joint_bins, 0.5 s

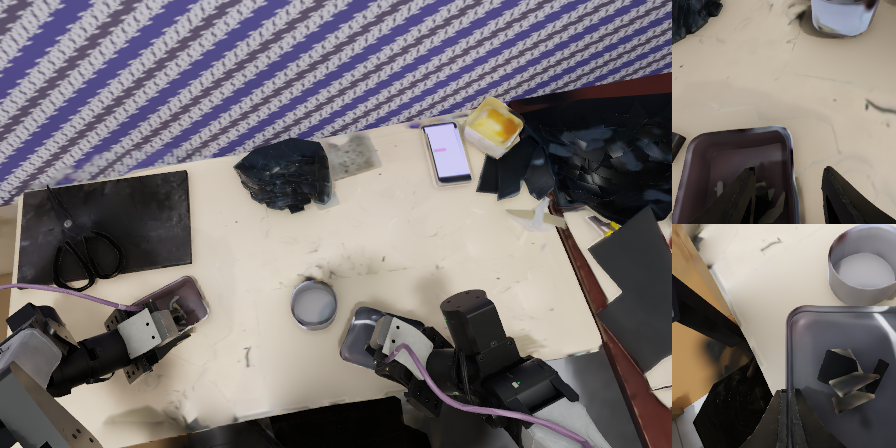R joints 24 59 29 -30 -35 -30, 168 -47 106, 12 69 -71, 91 -36 -19, 2. L joints 43 97 43 -48 53 115, 245 272 64, 45 -68 -58, -88 -46 -15, 35. Camera 62 27 875, 40 -1 -92, -1 -100 0

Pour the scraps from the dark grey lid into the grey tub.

149 141 135 132 131 137 0 128 127 127 128 128 128 99
